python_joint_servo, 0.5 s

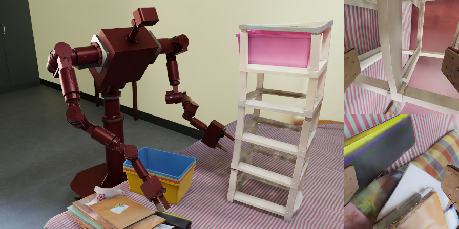R joints -12 80 27 -43 1 27 -17, 600 -235 120, 70 10 -71, 71 -17 68, 74. L joints 29 98 -51 -68 -124 -59 14, 552 272 256, 88 28 -39, 37 12 92, 74. Camera 1510 -999 1000, -70 63 -34, 67 75 0
right.servo_j([-0.212, 1.396, 0.463, -0.759, 0.021, 0.464, -0.300])
right.gripper.move(0.074)
left.servo_j([0.498, 1.708, -0.892, -1.179, -2.160, -1.024, 0.237])
left.gripper.move(0.074)

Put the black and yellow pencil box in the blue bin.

right.servo_j([-0.216, 1.406, 0.471, -0.729, 0.008, 0.439, -0.297])
